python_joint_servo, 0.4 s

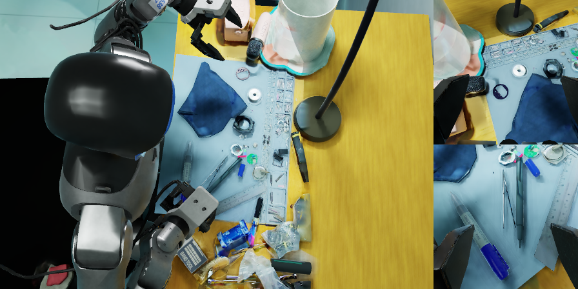R joints -9 -64 48 -57 59 31 -20, 123 -29 65, 34 68 -65, 77 -60 -21, 67. L joints 17 41 72 -49 -12 75 -81, 163 276 164, 74 -31 -60, -37 -93 3, 82. Camera 165 -155 915, -2 27 -96, 100 6 0
right.servo_j([-0.164, -1.120, 0.836, -0.987, 1.024, 0.540, -0.349])
right.gripper.move(0.067)
left.servo_j([0.291, 0.717, 1.250, -0.849, -0.208, 1.309, -1.415])
left.gripper.move(0.082)

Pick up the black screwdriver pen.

right.servo_j([-0.148, -1.109, 0.852, -0.948, 0.985, 0.523, -0.328])
right.gripper.move(0.033)
